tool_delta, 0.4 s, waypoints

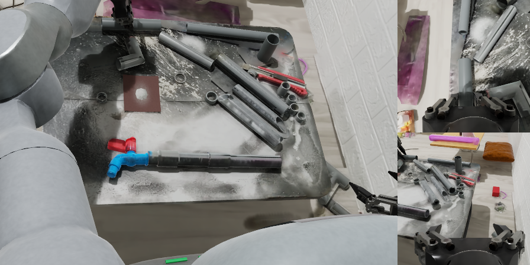R 512 737 360, -29 60 75, 94 2 35, 97. L 26 816 731, 27 94 22, 16 18 -97, 26. Camera 841, 19 85 49, 98 -22 0

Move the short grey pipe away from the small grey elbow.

L499502506500500500516
